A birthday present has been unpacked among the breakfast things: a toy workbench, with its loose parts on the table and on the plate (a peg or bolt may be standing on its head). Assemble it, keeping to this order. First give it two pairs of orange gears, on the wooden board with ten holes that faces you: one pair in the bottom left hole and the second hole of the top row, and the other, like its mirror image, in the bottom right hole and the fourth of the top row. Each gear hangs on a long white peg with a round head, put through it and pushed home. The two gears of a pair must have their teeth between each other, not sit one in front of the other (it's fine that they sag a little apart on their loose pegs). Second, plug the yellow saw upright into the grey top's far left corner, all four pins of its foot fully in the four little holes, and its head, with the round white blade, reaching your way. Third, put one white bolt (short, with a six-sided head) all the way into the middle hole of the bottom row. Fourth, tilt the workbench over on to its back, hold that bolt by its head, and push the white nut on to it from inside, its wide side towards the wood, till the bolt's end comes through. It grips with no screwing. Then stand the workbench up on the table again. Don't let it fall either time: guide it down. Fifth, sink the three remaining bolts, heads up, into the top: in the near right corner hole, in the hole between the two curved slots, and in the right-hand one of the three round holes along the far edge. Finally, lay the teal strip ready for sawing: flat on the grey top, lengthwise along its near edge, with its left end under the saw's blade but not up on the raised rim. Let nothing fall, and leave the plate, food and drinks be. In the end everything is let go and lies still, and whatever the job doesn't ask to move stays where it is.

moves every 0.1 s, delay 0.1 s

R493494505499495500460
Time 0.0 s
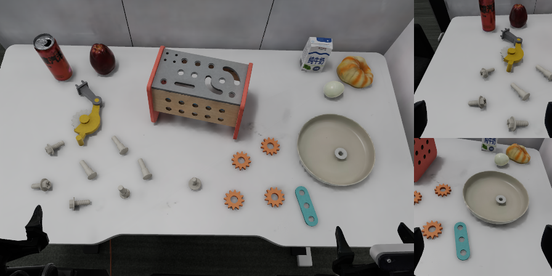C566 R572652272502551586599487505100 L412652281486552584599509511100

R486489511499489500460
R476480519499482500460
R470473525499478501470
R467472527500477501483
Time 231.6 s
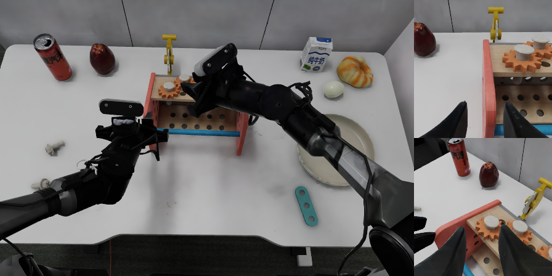C566 R491643343431545557567510574026 L467666338509557582600495492028

R516459489508516514500 L501502499
R522466489506519514500
R529481491503523512500
R532492494500526511500
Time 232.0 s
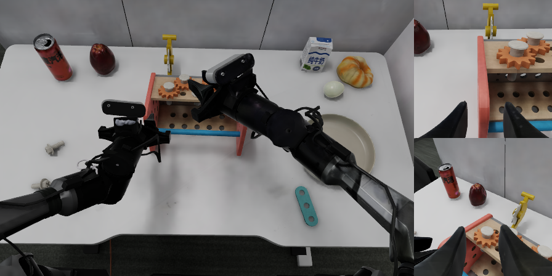C566 R497637339438535571578513561026 L468667337510557581599495492028

R532507497497525506500
R532517498495523502500
R527516499495519501500
R524517498496516499500
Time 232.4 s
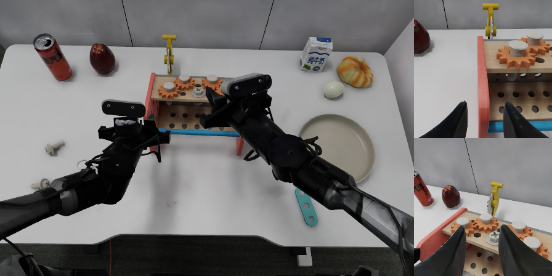C566 R506645338457538582590517540026 L468667337510557581599495492028

R523519497495516498500
R523523496495515497500
R523527495495515495500
R522528495495514494500
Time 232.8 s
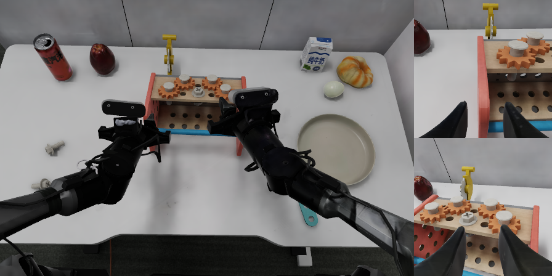C566 R513654337472545584596514525026 L468667337510557581599495492028

R520524495495512495500
R517518496496510496500
R514513496497509497500
R511509496498507497500
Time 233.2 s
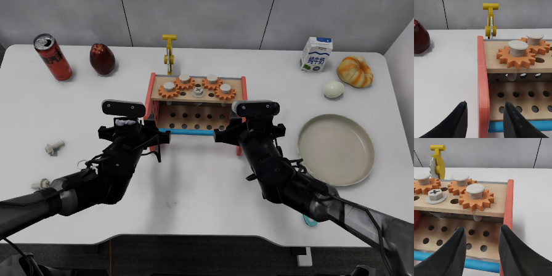C566 R518663336484552584599508513026 L468667337510557581599495492028

R509507496499506498500
R508505497499505498500
R507503498499505499500
R506502498500505499500
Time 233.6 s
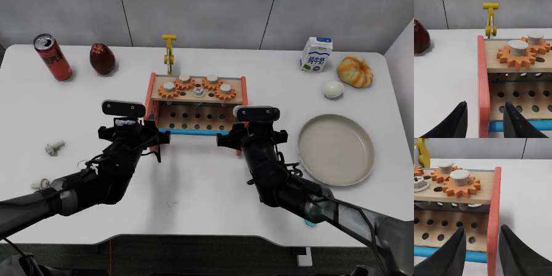C566 R521667335490555583600505509026 L468667337510557581600495492028

R506502497500504499500
R506502497500504499500
R505500498500503500500
R503498499500503501500
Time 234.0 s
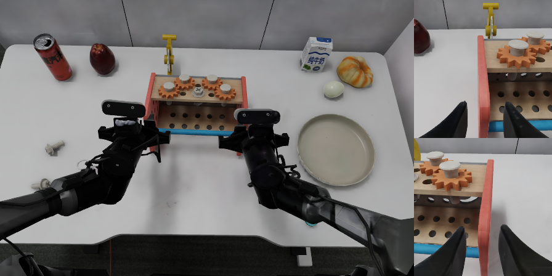C566 R523669334494556583600502507026 L468667337510557581600495492028

R501496499
R501495499
R501494500
R500494500
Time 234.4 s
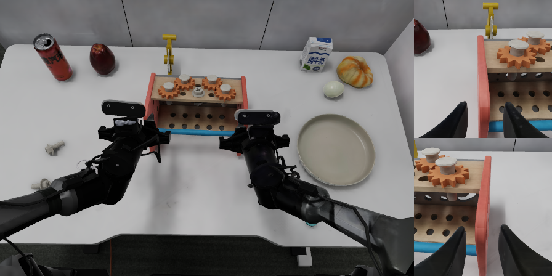C566 R523670334494557582600502505026 L468667337510557581600495492028

R500494500
R500494500
R499494501
R499495501
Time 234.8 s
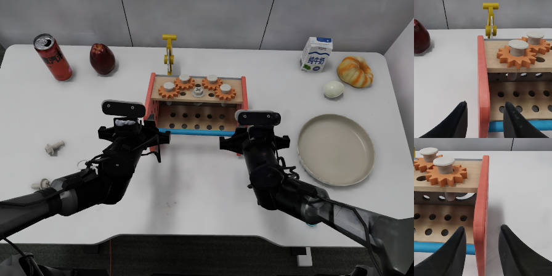C566 R523670334495557582600502504026 L468667337510557581600495492028

R499495501
R499497500
hold
hold
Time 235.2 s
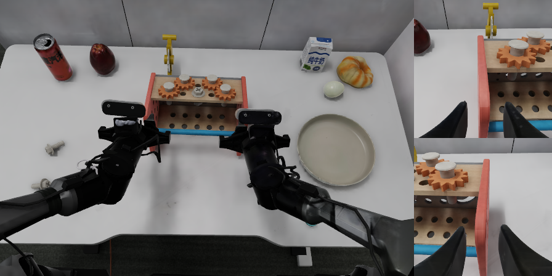C566 R523668334495556583600503504026 L468667337510557581600495492028

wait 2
R500505507499502499500 L500505507499498501500
R500509512499503498500 L500510512498497502500
R500512515498503498500 L501512515498497502500
R502512511498503498500 L501506512
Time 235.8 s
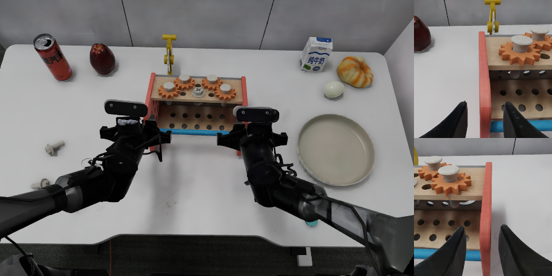C566 R522669336496556583600503503026 L467670339507560580600497493028

R502511510498502498500 L502503511500498500500
R502511509498502498500 L503502511
R502512510498502498500 L503502512500499500500
R502512509498502498500 L503502512
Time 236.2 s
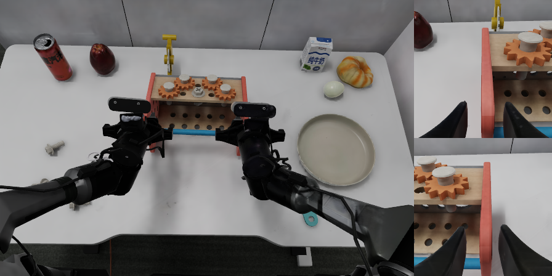C566 R522671339498557582600502501026 L467673342505561579600498495028

R502511509498502498500 L503501511500499501500
R502511509498502498500 L503502510
R502510508498502498500 L502501510
R503509506 L501500508
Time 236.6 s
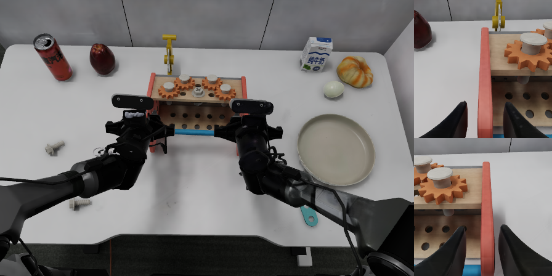C566 R521672341500558582600502499026 L468675344503562579600499496028

R503507504 L502498506
R504506502 L503496504
R504506502 L503496504
R504506502 L503495504
